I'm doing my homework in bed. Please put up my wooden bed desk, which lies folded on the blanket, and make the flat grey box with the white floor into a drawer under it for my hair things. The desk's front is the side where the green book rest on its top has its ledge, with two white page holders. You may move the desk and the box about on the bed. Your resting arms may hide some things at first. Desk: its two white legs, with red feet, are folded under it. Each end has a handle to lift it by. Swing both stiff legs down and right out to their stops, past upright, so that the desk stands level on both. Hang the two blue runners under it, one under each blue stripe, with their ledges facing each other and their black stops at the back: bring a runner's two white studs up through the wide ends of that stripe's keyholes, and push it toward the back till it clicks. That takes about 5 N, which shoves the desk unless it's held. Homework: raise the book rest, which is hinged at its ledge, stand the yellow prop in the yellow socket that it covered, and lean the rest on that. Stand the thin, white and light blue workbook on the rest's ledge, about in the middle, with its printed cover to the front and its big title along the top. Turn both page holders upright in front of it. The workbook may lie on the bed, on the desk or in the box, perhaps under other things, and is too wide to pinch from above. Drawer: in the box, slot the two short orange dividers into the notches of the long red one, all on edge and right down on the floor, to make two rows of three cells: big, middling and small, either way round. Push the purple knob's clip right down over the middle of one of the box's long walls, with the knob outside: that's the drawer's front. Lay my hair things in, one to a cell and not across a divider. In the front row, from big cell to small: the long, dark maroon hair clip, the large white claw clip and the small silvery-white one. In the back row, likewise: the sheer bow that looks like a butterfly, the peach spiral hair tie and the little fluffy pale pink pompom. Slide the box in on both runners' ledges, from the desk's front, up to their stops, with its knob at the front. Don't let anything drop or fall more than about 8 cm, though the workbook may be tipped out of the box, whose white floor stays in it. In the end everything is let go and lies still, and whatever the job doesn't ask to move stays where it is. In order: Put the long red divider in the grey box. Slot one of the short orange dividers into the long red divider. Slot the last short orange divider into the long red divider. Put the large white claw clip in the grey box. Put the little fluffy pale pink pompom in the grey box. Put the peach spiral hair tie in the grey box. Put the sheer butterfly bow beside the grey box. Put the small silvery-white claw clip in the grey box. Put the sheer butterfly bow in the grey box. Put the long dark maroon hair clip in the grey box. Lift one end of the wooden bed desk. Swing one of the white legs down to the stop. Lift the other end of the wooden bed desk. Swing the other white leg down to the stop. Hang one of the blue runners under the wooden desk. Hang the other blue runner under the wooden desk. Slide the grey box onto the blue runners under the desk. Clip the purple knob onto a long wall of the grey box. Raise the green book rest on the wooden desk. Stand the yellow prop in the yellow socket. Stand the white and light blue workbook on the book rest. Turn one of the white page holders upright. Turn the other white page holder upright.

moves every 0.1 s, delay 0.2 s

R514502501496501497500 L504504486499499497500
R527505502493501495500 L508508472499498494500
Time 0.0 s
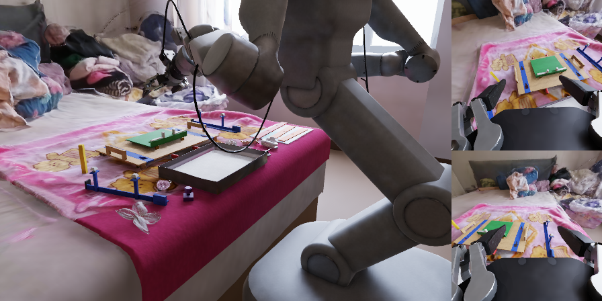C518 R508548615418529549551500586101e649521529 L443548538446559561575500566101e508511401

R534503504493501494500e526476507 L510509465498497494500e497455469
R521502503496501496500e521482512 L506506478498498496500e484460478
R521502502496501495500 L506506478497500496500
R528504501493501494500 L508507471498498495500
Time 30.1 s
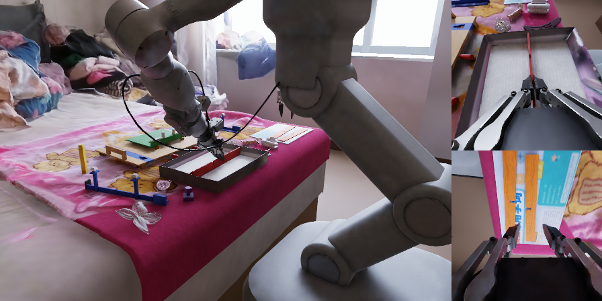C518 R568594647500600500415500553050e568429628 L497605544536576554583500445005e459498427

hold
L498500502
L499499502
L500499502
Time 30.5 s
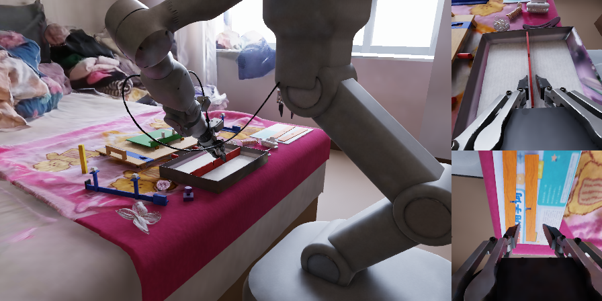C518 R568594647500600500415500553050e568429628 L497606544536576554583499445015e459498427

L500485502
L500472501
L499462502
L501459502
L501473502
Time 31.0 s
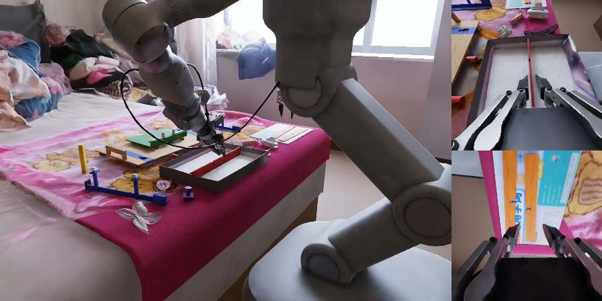C518 R568594647500600500415500553050e568429628 L497597544536576554584499445015e459495425

L501490502
hold
hold
R499512500
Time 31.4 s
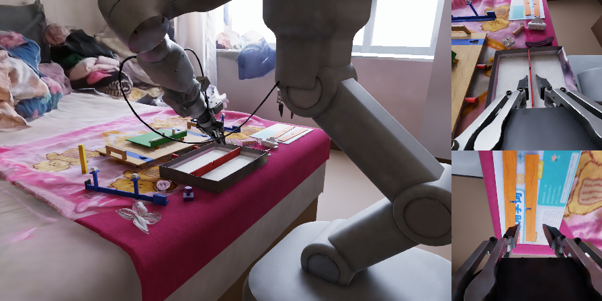C518 R568594647500600500415500553050e568431628 L497590545536576554583500445015e458491423

R499522500
R500524499
R501518499
R500514500
R501512500
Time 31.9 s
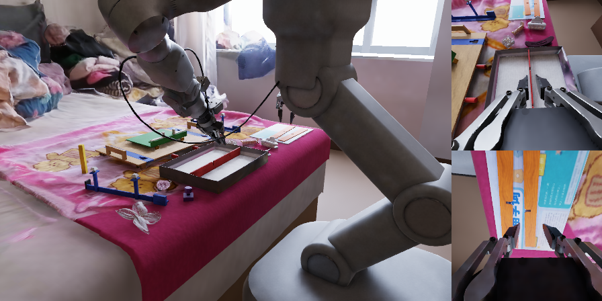C518 R568602646500600500415499553050e566437630 L497590544536576554583500445015e458491423

R501510500
R501507500
R500506500
R501507500
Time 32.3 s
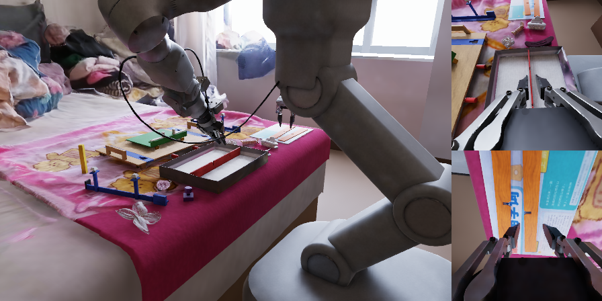C518 R568606646500600500415500553050e566441631 L497590545536576554583500445015e458491423

R501508500e505508503
R501508500e505508503
R500505500
R501502500
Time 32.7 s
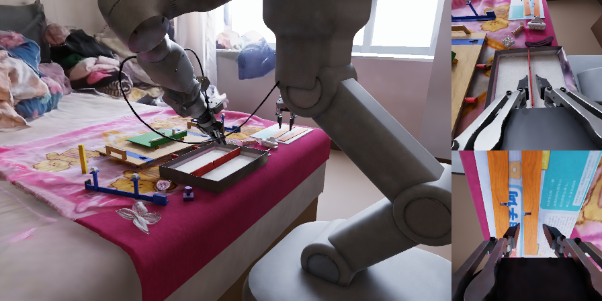C518 R568608647500600501415499553050e566443631 L497590544536576554583500445015e458491423

R501502500
R501502500
R502502499
R502502499
R501502500
R501502500
R502502499
R502502499
R502502500
R502502500
R501502499
R501502499
R502502500
R502502500
R502502499500500500464
R501502499500500500464
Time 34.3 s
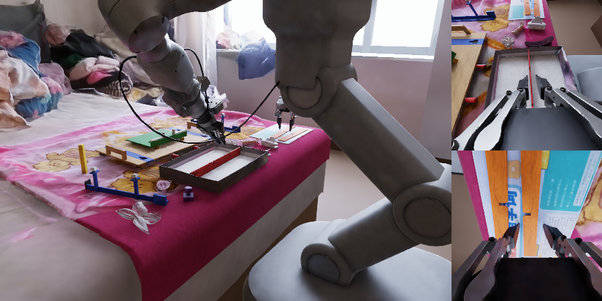C518 R567609647500600500415500553051e567444631 L497590544536576554583500445015e458491423

R499501501500500501473
R497500503501500501487
R497500503501500501487
R497500502501500501487
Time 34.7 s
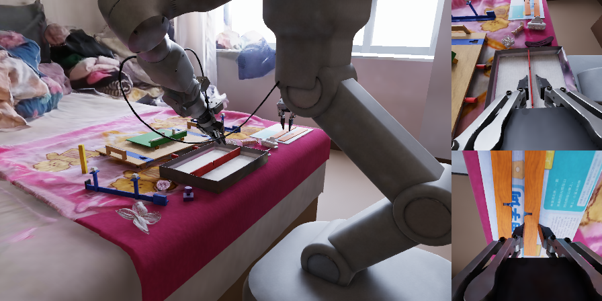C518 R569608646501600499415501553029e567443631 L497590544536576554583500445015e458491423

R497500502
R497500502
R497500502
R497500502
R497500502
R497500502
R497500502
R497500502
R497500502
R497500502
R497500502
R497500502
R497500502
R496486502 L497498507503506506506
R495473502500499501490 L495496514505512512506
R483476496500494505490 L496494520506512512505
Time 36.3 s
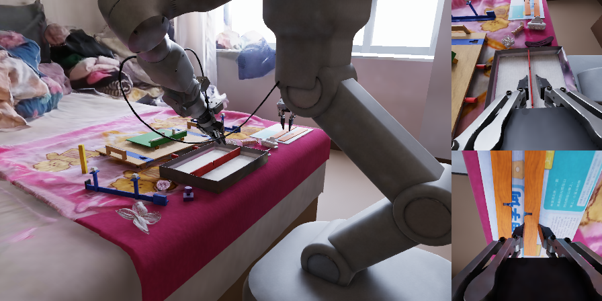C518 R568607646500600500415500553029e567441631 L496591544535577554581503442017e458491424

R472486489501489509490 L498494519506511510500
R476493487500491507490 L499496513505508507500
R475494487499491507490e505494500 L497497513505508508500
R469494488500489509490e507495501 L496498514505510510500
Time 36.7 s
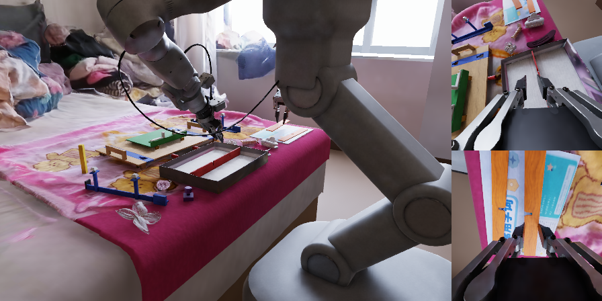C518 R560600644491600501410492543029e568435630 L494589551532578555570520431022e456492428

R473495489500492508490 L497497513504508508500
R474495489500491507490 L496497513504508508500
R470494488501489509490 L496497515505510510500
R473494489500491508490 L497497514505509508500
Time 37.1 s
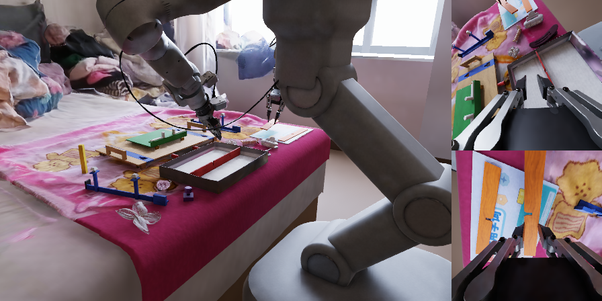C518 R548598640480598499406481530029e568434630 L492588556528578555557533424022e454493432

R475495488500491507490 L498497512504509508500
R469494488501488509490 L495498514505510510500
R474495489500490507490e503502501 L497497514505508508500
R476496489500491507490e505503502 L496498513504507508500
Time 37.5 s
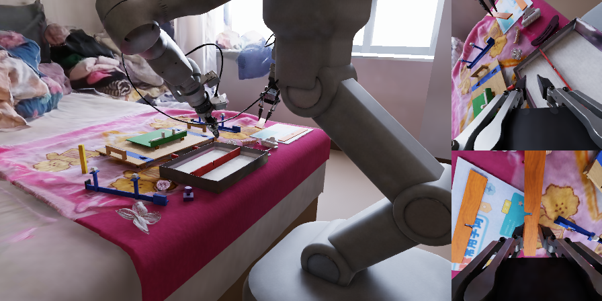C518 R535595635467594496406468514029e568434629 L491586561526578557540545420022e452493435

R469495489500490509490 L496497515505510510500
R474496490500491507490 L497496513504509508500
R474496490501491507490 L497497512504508508500
R470495488501489509490 L496497515505510510500
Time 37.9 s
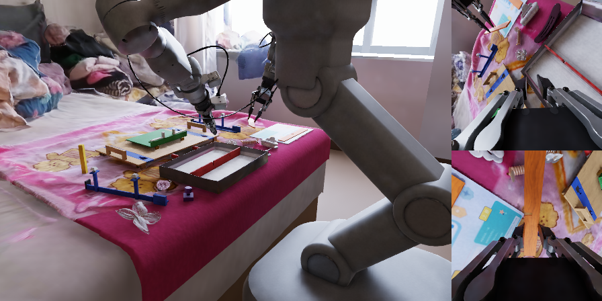C518 R524593631459591491409459501029e567435630 L489585566523578559524554419022e451493439

R475496490500491508490 L498497514504508507500
R475496491500491507490 L496497514504508508500
R470495489501489508490 L495498514505510510500
R473495490501490507490e500508502 L497497513505508508500e500504507
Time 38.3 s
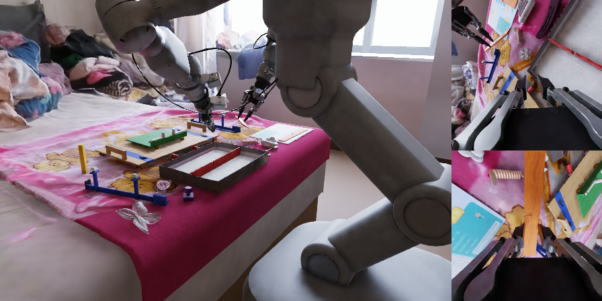C518 R514592627450585486415448488029e565437630 L487584571520577560506561421022e449493443

R475496491500490508490e501510503 L496497513505508508500e500504507
R470495490500490509490 L497497515505510509500
R475497492501492507490 L497497514504508508500
R473496491501490508490 L496497514505508508500
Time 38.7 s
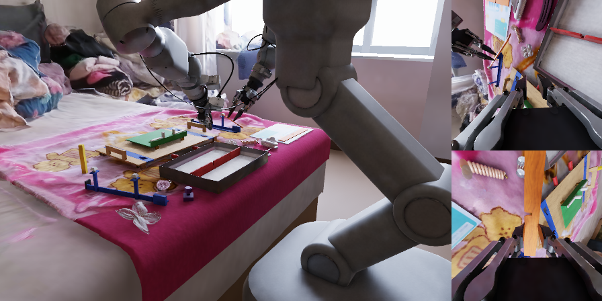C518 R501589622442579478425438475029e563441630 L485583576519575563487566426022e449493446

R471496490501488509490 L496497515505510510500
R474496491501491507490 L497498513504508508500
R474496491501491507490 L498496514505508508500
R471495489500489509490 L496497514505510510500
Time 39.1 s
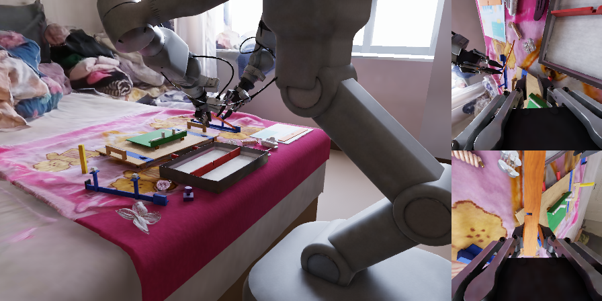C518 R490587618437572470437431465029e559445629 L483582581517574566470567432022e447493450

R475496492500491507490e494513499 L497497512504508507500
R479498495501493506490 L497497511504507506500
R480496494501493506490 L498499510503507507500
R482497494501493505490 L499498510503506506500
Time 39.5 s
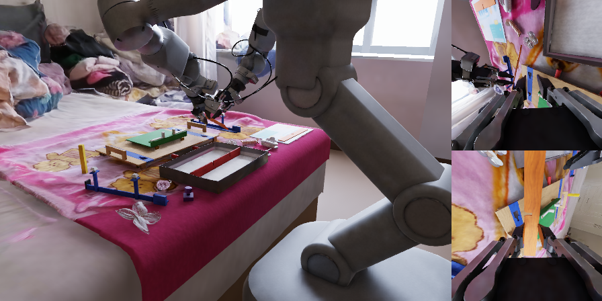C518 R480585614434565462450425457029e556450628 L482581585516571568454567441022e446492453

R485498496500495504490 L499498509503505504500
R489499497500496503490 L499499506502504503500
R494500498501497502490 L500500505501502502500
R498500499 L500499506502503503500
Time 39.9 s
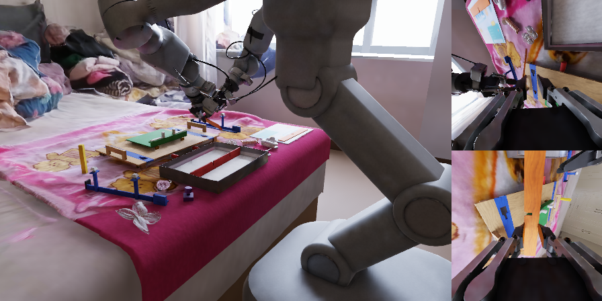C518 R473584612434561457459422453029e553453627 L481580588516570569446565447022e446492455

L499498508502505505500
L498498508502505505500
L499498509503505505500
L499499508503506505500
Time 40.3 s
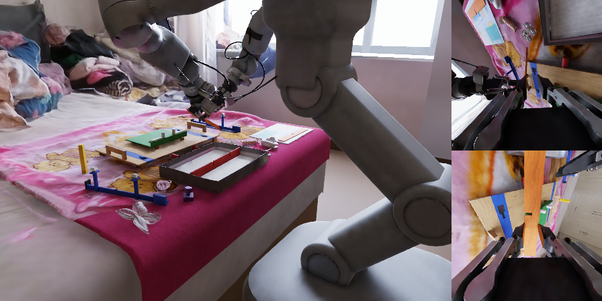C518 R472584612433561457460422452029e552453627 L480579590515569570439563451022e445491457

L500499506502504503500
L500499503
L502500502
L502500502
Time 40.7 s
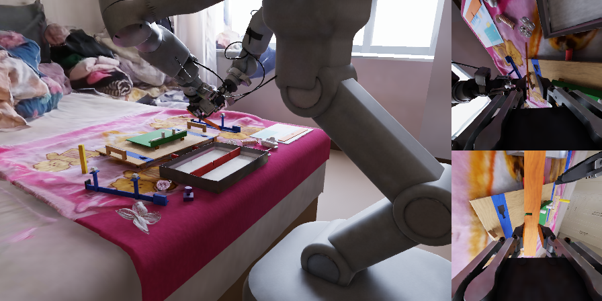C518 R472584612434561457460422452029e552453627 L479579592516568571434561456022e445491458

L502500502
hold
hold
hold
hold
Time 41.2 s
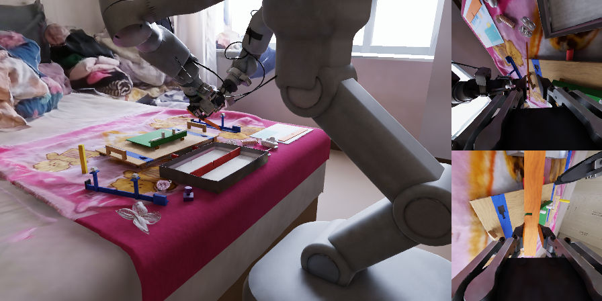C518 R473584611434561457460422452029e552453627 L480579592516568571434561456022e445491460

L502504508500501500500
L504508515
L505509516499502501500
L503508512
L500504506
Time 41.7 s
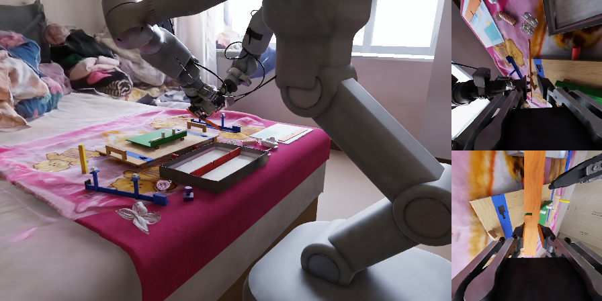C518 R473584611434561457460422452029e552453627 L481581597517568571433561458022e445493463

L499504504
L500506505
L501507505
L501507504
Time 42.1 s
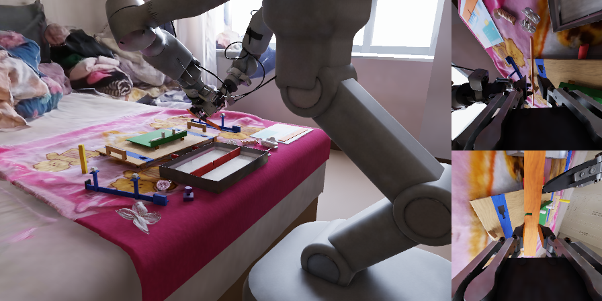C518 R473584611434561457460422452029e552453627 L482583600517569571432560458022e446494467

L501506504
L502506505
L501504503
L501502501500500500478
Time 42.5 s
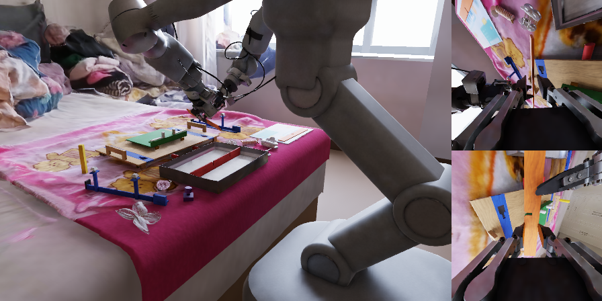C518 R473584611434561457460422452029e553453627 L482585602517569571432560458022e446495469

L500501500500500500478
L500501500500500500488
hold
hold
